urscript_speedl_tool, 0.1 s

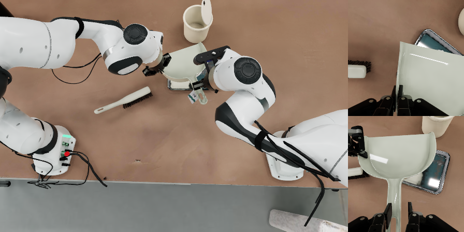R 127 898 385, -17 93 32, 93 5 36, 30. L -41 994 480, 19 97 12, 82 -23 53, 6. Camera 1175, 1 96 27, 100 -1 0

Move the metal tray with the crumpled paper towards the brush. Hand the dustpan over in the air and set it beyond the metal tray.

speedl(in_tool([-0.012, -0.027, 0.001, -0.06, 0.03, -0.05]), a=5) # right
rq_move(169) # right
speedl(in_tool([0.000, 0.000, 0.000, 0.00, 0.00, 0.00]), a=5) # left
rq_move(254) # left
